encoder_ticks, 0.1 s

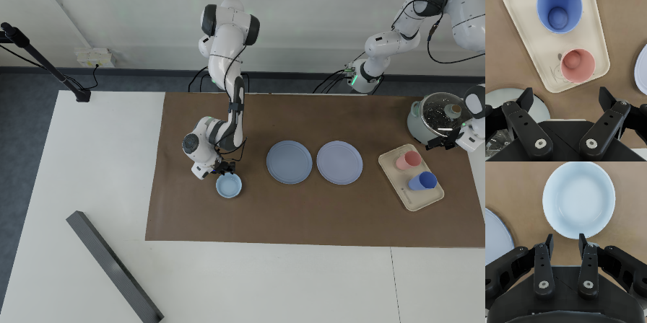R joints 32 22 -40 -105 38 117 -26, 632 -371 104, 4 33 -94, 4 -94 -33, 40. L joints 9 -1 2 -113 -6 110 12, 533 526 209, 1 -10 -100, 7 -99 10, 88. Camera 953 -294 1300, -30 -1 -95, -2 100 0
2411,2296,1591,849,2483,3383,1747,40,2150,2032,2069,766,1981,3303,2188,88

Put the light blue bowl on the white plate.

2399,2378,1585,952,2408,3355,1791,40,2150,2032,2069,766,1981,3303,2188,88
